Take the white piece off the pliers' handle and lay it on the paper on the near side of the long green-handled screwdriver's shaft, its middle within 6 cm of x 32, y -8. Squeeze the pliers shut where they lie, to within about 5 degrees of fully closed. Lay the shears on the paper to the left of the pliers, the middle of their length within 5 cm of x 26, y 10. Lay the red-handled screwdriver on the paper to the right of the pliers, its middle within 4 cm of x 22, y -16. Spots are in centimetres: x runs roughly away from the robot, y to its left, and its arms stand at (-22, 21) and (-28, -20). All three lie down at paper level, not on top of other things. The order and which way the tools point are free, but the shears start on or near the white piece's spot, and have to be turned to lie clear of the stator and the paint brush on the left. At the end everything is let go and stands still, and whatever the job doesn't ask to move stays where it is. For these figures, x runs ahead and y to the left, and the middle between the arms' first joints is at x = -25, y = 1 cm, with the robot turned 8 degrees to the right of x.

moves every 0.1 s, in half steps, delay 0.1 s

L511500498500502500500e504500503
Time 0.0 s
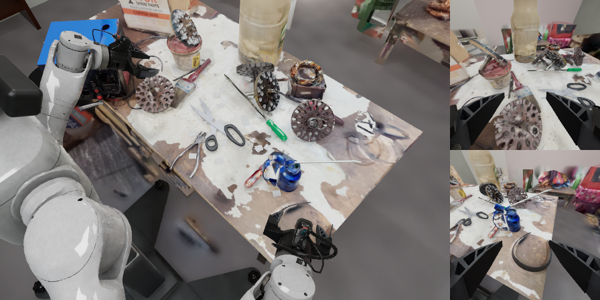C558 R546691316531557576592501462089e470627218 L436688458572555542551499414090e365686364

L539502489498510498500e510500510
L578504477497522493500e520498522
L616504462498534491500e530496535
L644502445498542489500e540492545
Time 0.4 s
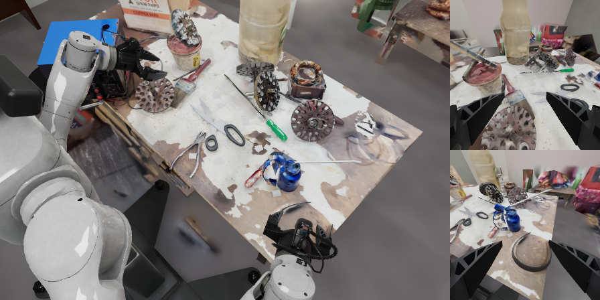C558 R546691316531557576592501462089e470627218 L451689453579553530538496408090e368685368

L662500426498550489500e548488555
L669502409500556492500e555482562
L666504395501560496500e560474567
L652510384504562499500e562466569
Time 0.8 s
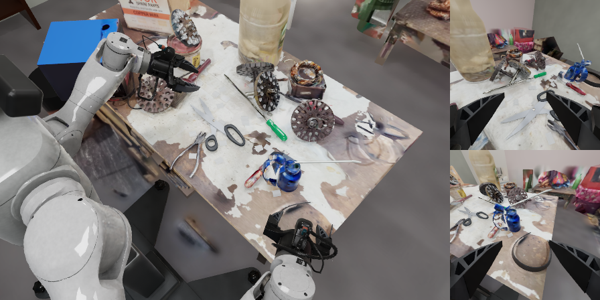C558 R546691316531557576592501462089e470627218 L484691434588548496499494400090e378682379

L630518381507562504500e562460569
L602532388508558510500e562452569
L574544407512554513500e558446567
L544556433515548517500e555440564
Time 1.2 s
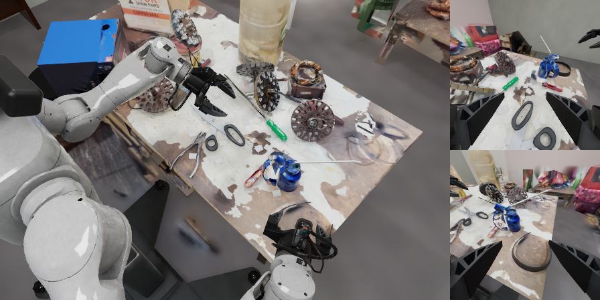C558 R546691316531557576592501462089e470627218 L506698410576553463457498410090e390673392

L520562463516542522500e551434559
L499562496518534522500e546432554
L480558527520526522500e540434547
L467550551520520522500e533436541
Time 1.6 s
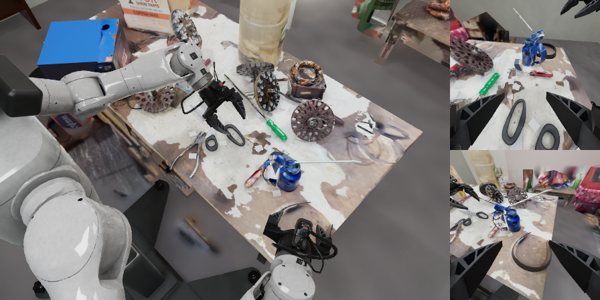C558 R546691316531557576592501462089e470627218 L507711405556568452435500424090e399661402

L464538568518514520500e528438534
L462526576519508518500e523446529
L465516571516504513500e516456522
L473508556512502511500e511466515
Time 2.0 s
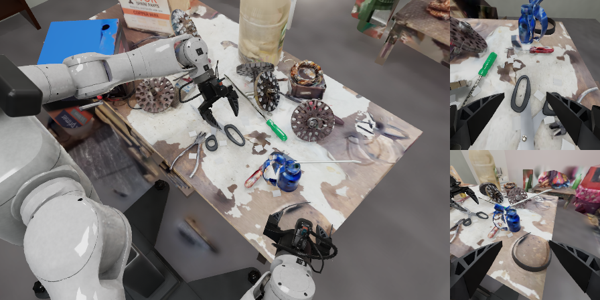C558 R546691316531557576592501462089e470627218 L500718418543579457429500429090e404651408

L482504537507500507500e508478510
L495498517e505490503
L499498506
hold
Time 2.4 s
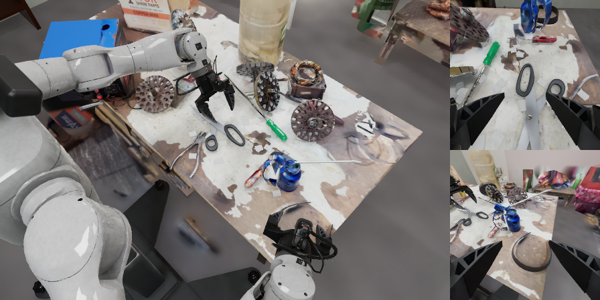C558 R546691316531557576592501462089e470627218 L497718423540582459429500429090e405648409

hold
hold
L505518493500500500489
L513536486500500500489
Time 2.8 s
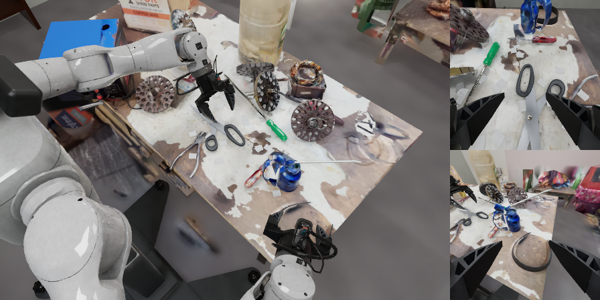C558 R546691316531557576592501462089e470627218 L498719423541582460429500429086e406648408

L514542480500500500482
L512538482500500500487
L508530489500500500493
L505524493
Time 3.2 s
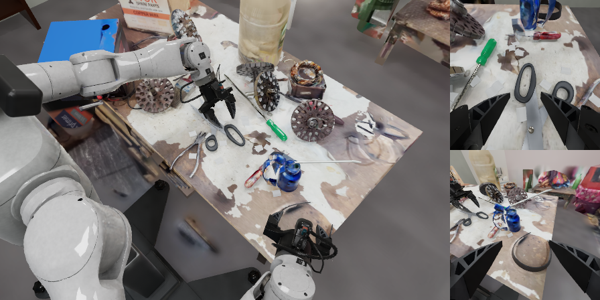C558 R546691316531557576592501462089e470627218 L500727420541582459429500430068e411648405

L505518495
L505518497
L502512498e525488487
L502508498
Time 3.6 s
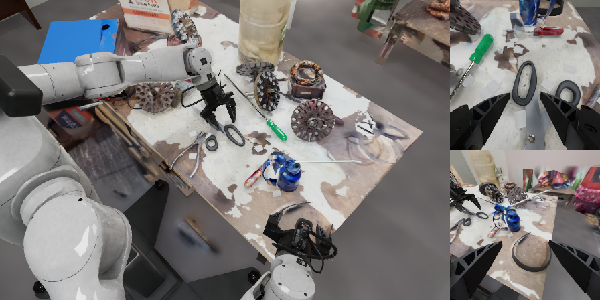C558 R546691316531557576592501462089e470627218 L501730419541582459429500429068e415647402

L502510500e530484482
L504512499e533482478
L505510497e524488482
L505508497
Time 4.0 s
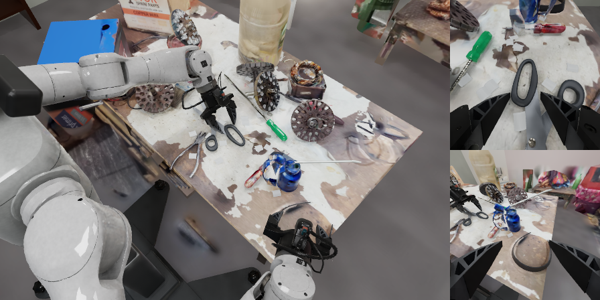C558 R546691316531557576592501462089e470627218 L501732419541582460429501429068e419645399

L502504500500500500462
L502502500500500502462
L502500502500500502476
L502500502498502500478
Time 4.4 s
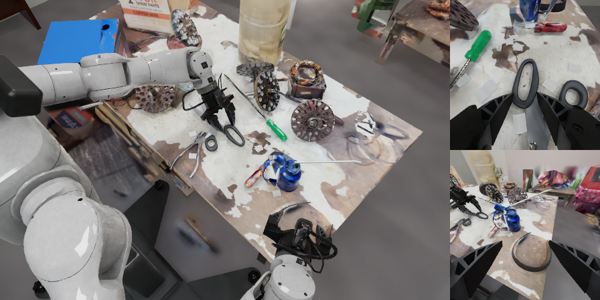C558 R546691316531557576592501462089e470627218 L501733418541582460430501429053e420645398

L502500502498502500478
L502502502498500502478
hold
hold
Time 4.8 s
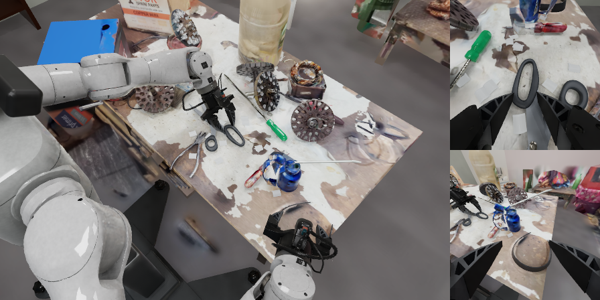C558 R546691316531557576592501462089e470627218 L501733418541582460430501429053e419645399

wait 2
L498468502500500500490
L495434503
L496436511503484496490e369560572
L478456508503474496490e362566560
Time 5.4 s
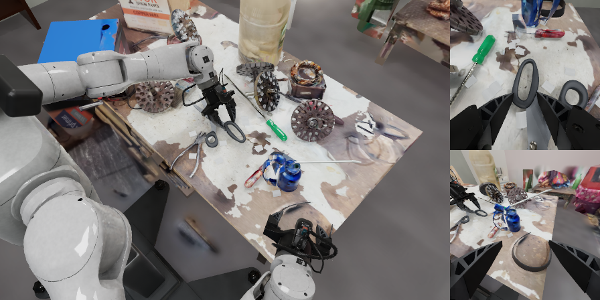C558 R546691316531557576592501462089e470627218 L502725420542582461432500426053e411648403

L463482513500464498490e377558534
L467494514500464498490
L471502513500464500490
L473498511498464498490
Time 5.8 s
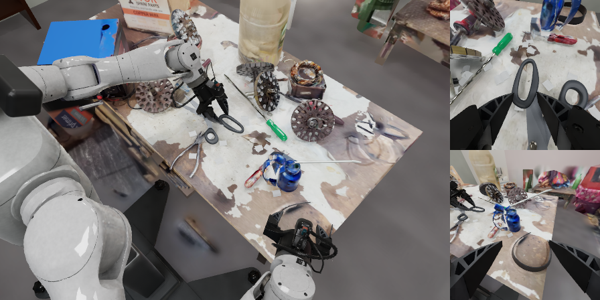C558 R546691316531557576592501462089e470627218 L496723424551583476456501410053e391658409

L473500513498462498490
L473502513498462498490
L474500509498464498490
L474500509498464500490
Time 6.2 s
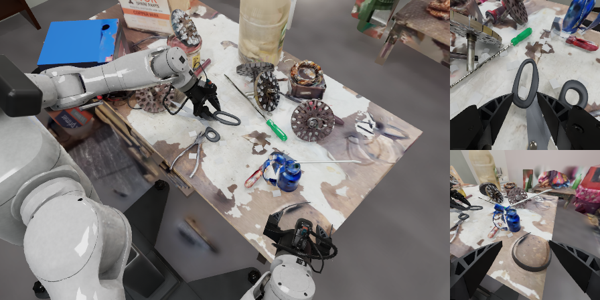C558 R546691316531557576592501462089e470627218 L490723428556582492483502401053e380666405

L475500511498462498490
L480498510498462498490
L479500504496464497490
L481498504497464495490
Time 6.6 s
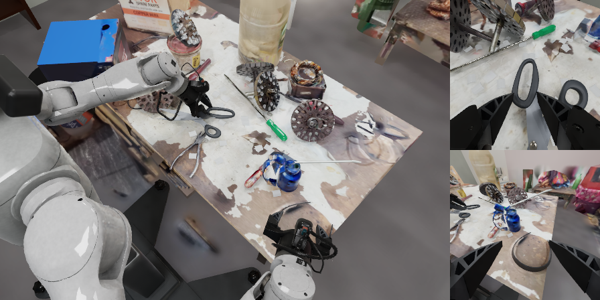C558 R546691316531557576592501462089e470627218 L485724432556582508512502401053e374671399

L478500510498462500490e460472537
L467498520502458502490e469482524
L464496525502454502490e481504494
L468500516500456500490
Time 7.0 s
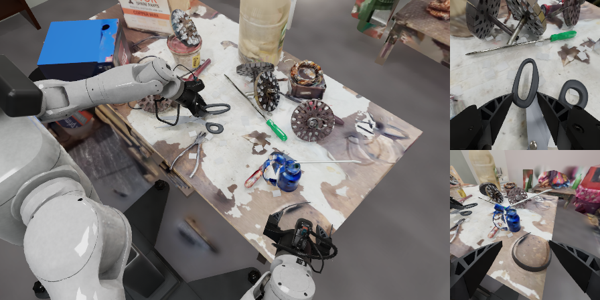C558 R546691316531557576592501462089e470627218 L479724437552582524540502408053e370672398

L478500508498462498490
L481500504496462497490e511528457
L480498506496462497490e513522464
L482496511498464498490
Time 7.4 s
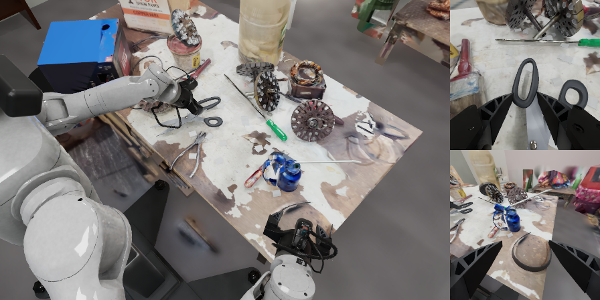C558 R546691316531557576592501462089e470627218 L473724440542582538565502424053e371678390

L484496511498462498490
L482498509498462498490
L486504507499462496490e517504487
L486508507498462498490e517500497
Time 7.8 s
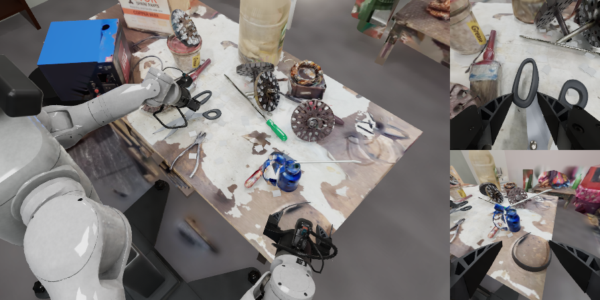C558 R546691316531557576592501462089e470627218 L468725443530582548584500446053e375681383

L488514510500478500490
L497516505500490498490
L497514504
L502514500
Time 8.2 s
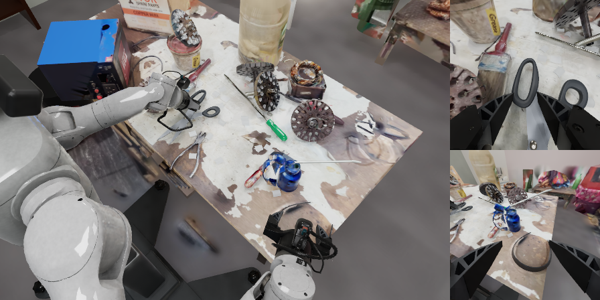C558 R546691316531557576592501462089e470627218 L465728445524582552590501456053e376681383

L504512499
L502512500e493494513
L502510500e493494515
L504506503
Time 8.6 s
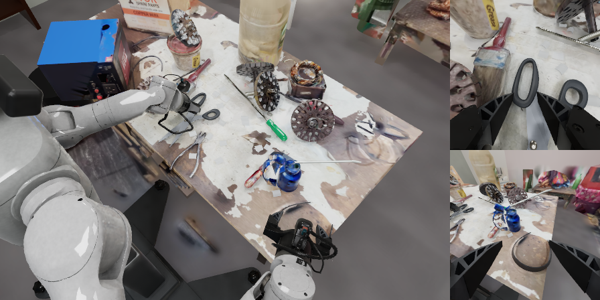C558 R546691316531557576592501462089e470627218 L465732445524582552590501456053e375681384

L505506503
L505506503
L504504501
L502504498500500500514
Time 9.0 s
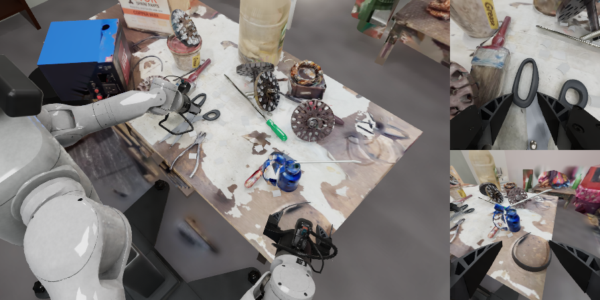C558 R546691316531557576592501462089e470627218 L466733445524582552590501456053e375680385

L500502498498500500513
L500502498498500500510
hold
hold
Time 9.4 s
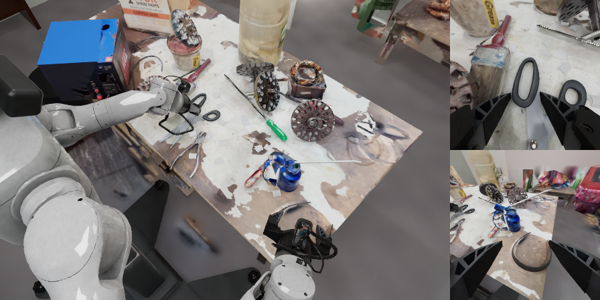C558 R546691316531557576592501462089e470627218 L466733445524582552590501456064e375680385

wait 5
L501464496
L501428494
L505432483500512500500
L506456469497522504500
L498480457496528507495
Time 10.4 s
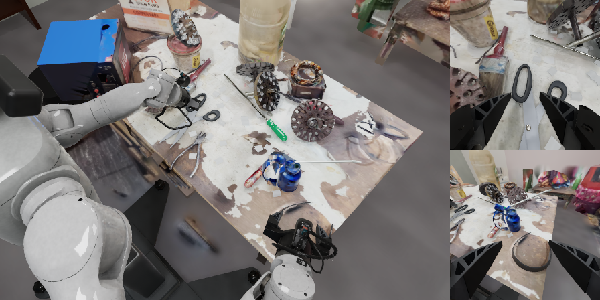C558 R546691316531557576592501462089e470627218 L467722441527583548586502448064e374680386

L498492451496534509495e466482538
L497500444496536511493e464476550
L495496454498536512500
L500496449496536509494
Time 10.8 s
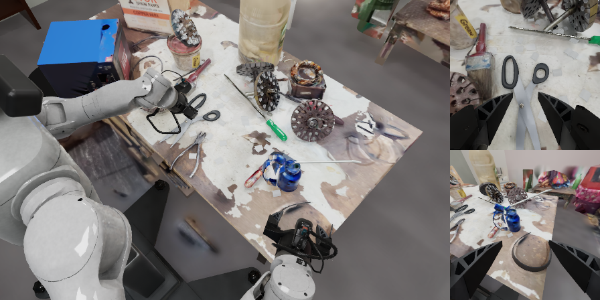C558 R546691316531557576592501462089e470627218 L467721429532587536569505428057e369677392

L500498447496536509500e482474541
L499500445496536509494e483456564
L497496453500536510500
L499494453498536510494
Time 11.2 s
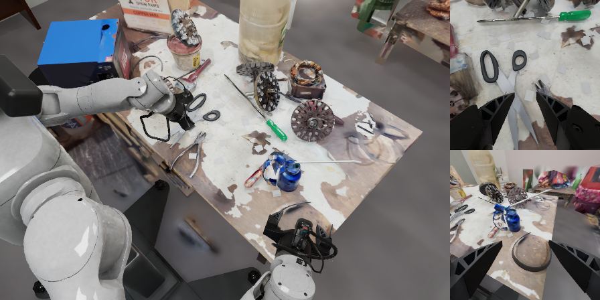C558 R546691316531557576592501462089e470627218 L467721416534591524547505412050e367670401

L502496449496536509500e508434571
L499494455500536510494e514426570
L500492457500536510500
L504492460498534510495
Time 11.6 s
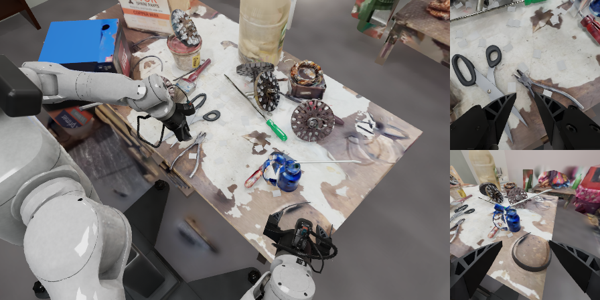C558 R546691316531557576592501462089e470627218 L467722403532594510521504402043e369659412

L502494468498528508500e528438542
L502494480501522506500
L501494494502512502500
L504496493502508502500
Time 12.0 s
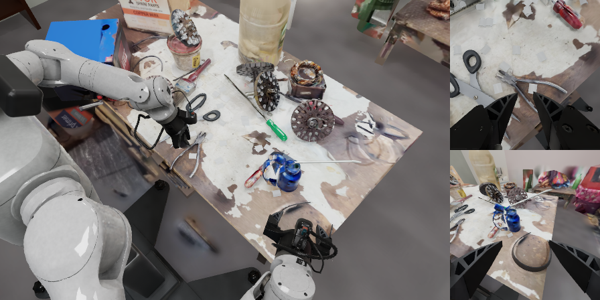C558 R546691316531557576592501462089e470627218 L468721396529596504505502400040e374649418

L501500486500510502500e517466516
L503498484500512502500e519462518
L501496496502510502500
L503496495500508502500
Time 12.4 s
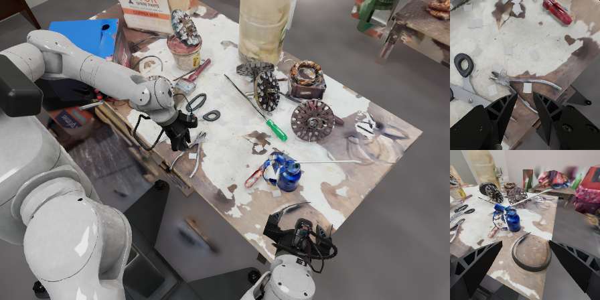C558 R546691316531557576592501462089e470627218 L467721393527596501497502400040e377644420

L502498492500506502500
L502500492500506502500e520464512
L500500490500508502500e522454515
L501496504504506501500
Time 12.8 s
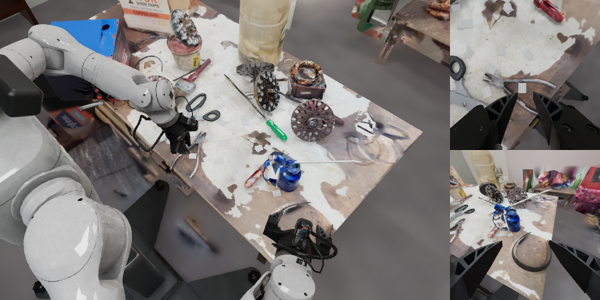C558 R546691316531557576592501462089e470627218 L467721390525597498492500400040e379641422

L505496505
Le505490503
Le504490503
L501498504
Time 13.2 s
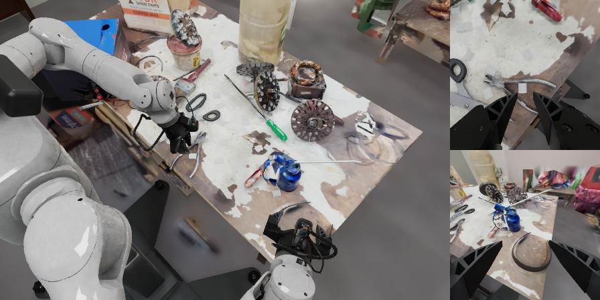C558 R546691316531557576592501462089e470627218 L467721390526597499491501400040e381638423

hold
hold
hold
L503522505500498500495
L507538505500498500495
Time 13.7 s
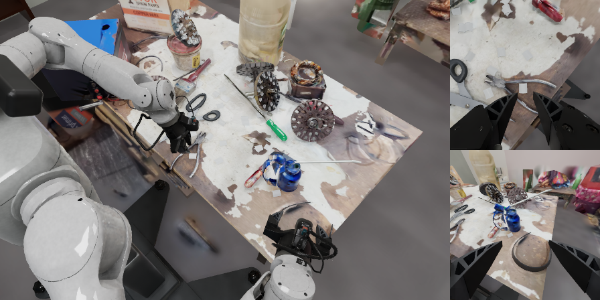C558 R546691316531557576592501462089e470627218 L468722391526596499492501400038e381637423

L502542502e520490500
L500522498e522474504
L503514507
L507516504
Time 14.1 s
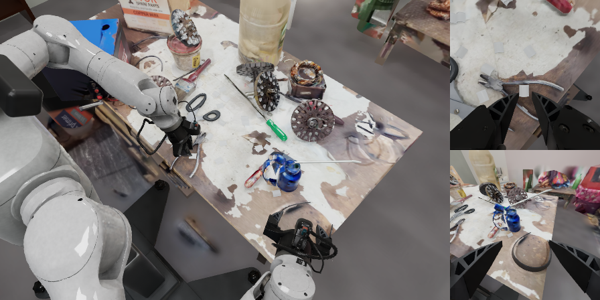C558 R546691316531557576592501462089e470627218 L469728391526597499492501400035e384636422

L504520501
L500516498e520478502
L500514498e524472503
L503508505
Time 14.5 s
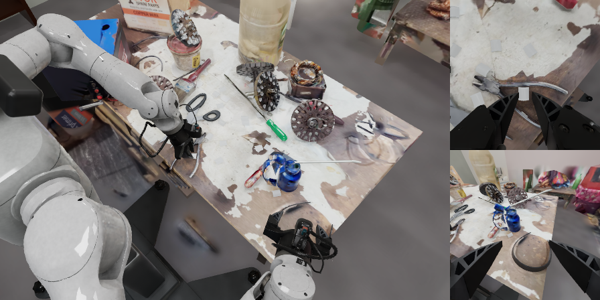C558 R546691316531557576592501462089e470627218 L469732391526597499492501400035e386635422

L504508501
L502512498
L500512498e515488499
L500508498500498500495e514486501
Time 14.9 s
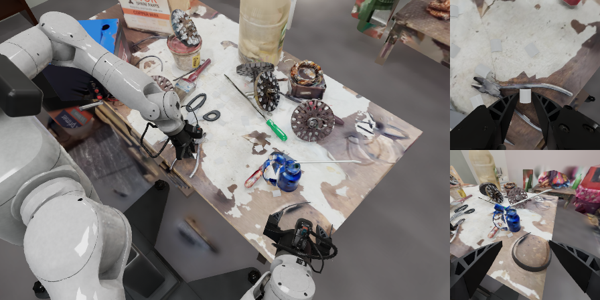C558 R546691316531557576592501462089e470627218 L469734391526597498492500400035e389634422

L502500502502500500495
L502498502500500500494
L500498500500500500494
L500500500500500500494
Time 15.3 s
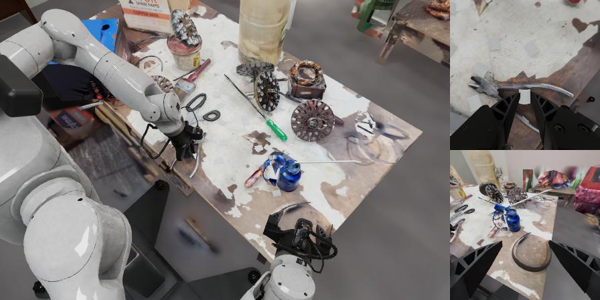C558 R546691316531557576592501462089e470627218 L470734391526597499493501400027e390632422

L500500500500500500494
L500500500500500500494
L500500500500500500494
L500500500500500500494
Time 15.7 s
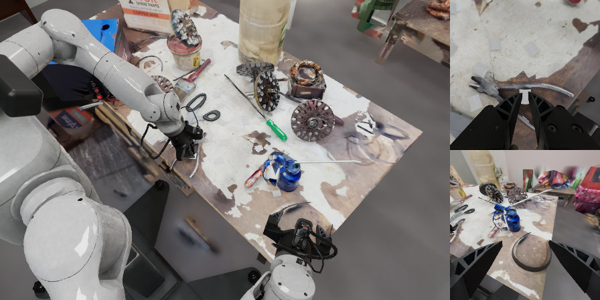C558 R546691316531557576592501462089e470627218 L470734391526597499493501400020e390632422

L500500500500500500494
L500500500500500500495
L500500500500500500495
L500500500500500500507
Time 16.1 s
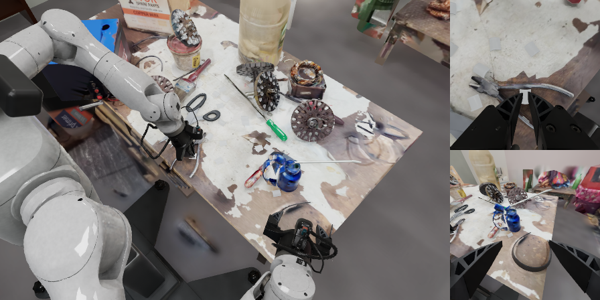C558 R546691316531557576592501462089e470627218 L470734391526597499493501400019e390632422

hold
hold
hold
L502468500
L504436503
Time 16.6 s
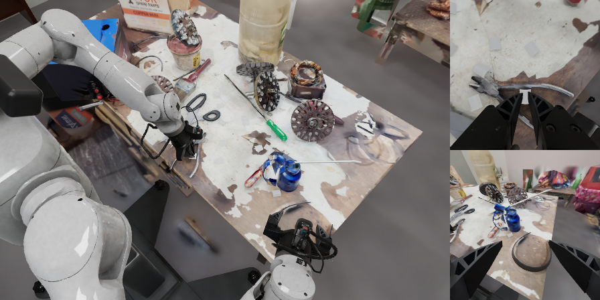C558 R546691316531557576592501462089e470627218 L469732391525597499493501400019e390631422

L530442522
L551466541
L542484535e534466495
L544492533e540466492
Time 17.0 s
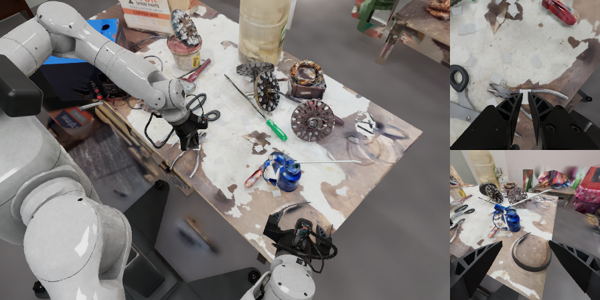C558 R546691316531557576592501462089e470627218 L476724396526597498493500400019e393626422

L553498543
L561498551
L535500529
L535500527e536482485
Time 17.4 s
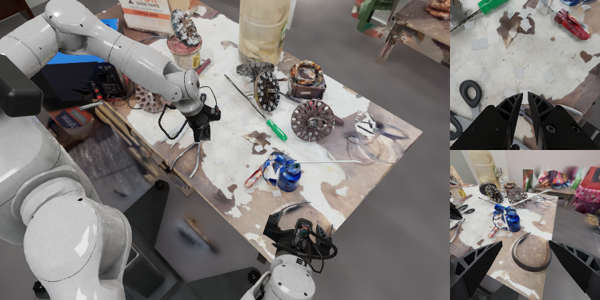C558 R546691316531557576592501462089e470627218 L485724404526597499493501400019e401623420

L548502536e549480477
L561498551
L539500530
L535504527
